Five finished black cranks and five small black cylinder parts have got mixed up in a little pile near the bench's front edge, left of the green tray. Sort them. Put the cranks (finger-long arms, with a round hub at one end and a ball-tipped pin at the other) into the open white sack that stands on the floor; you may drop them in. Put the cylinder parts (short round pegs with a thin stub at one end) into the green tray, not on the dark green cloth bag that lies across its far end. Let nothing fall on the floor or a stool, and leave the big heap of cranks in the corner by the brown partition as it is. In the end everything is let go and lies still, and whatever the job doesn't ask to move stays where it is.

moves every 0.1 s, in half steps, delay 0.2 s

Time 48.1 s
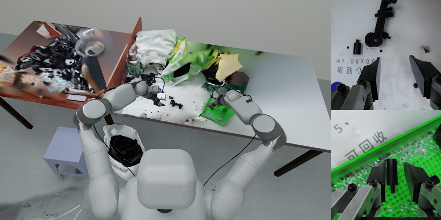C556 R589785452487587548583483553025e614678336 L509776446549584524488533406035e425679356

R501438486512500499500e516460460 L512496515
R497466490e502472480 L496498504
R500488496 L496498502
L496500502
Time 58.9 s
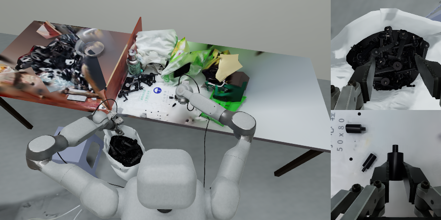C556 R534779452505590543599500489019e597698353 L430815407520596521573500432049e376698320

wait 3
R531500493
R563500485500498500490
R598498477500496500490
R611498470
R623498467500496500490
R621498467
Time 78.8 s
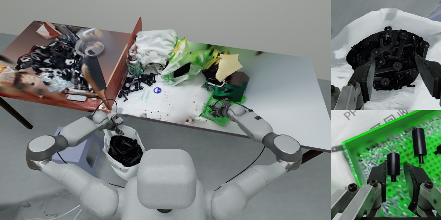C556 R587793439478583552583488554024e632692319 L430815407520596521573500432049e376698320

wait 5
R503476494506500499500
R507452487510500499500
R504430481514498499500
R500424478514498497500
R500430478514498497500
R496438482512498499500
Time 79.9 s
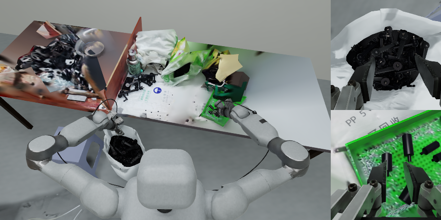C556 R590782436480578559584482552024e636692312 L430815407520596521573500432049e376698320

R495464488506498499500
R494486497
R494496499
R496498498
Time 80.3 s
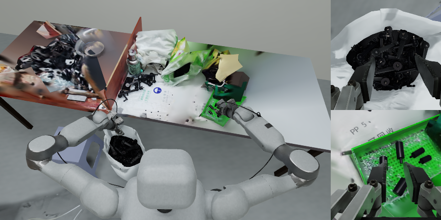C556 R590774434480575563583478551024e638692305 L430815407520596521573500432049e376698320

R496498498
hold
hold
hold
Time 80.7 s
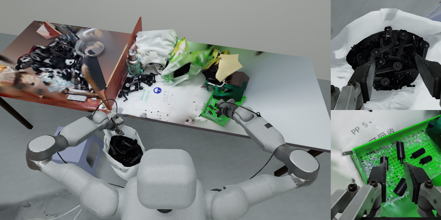C556 R590774434480575563583478552024e638692305 L430815407520596521573500432049e376698320

hold
hold
hold
hold
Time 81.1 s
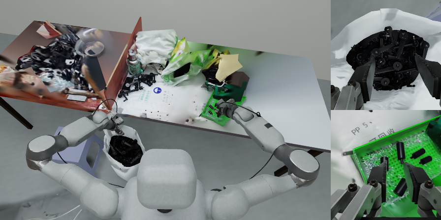C556 R589774434480575563583478552024e638692305 L430815407520596521573500432049e376698320

hold
hold
hold
hold
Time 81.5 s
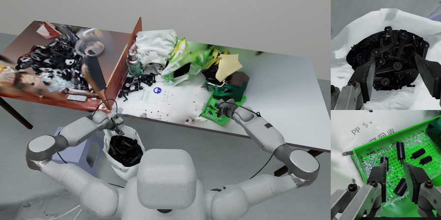C556 R589774434480575563583478552024e638692305 L430815407520596521573500432049e376698320

done
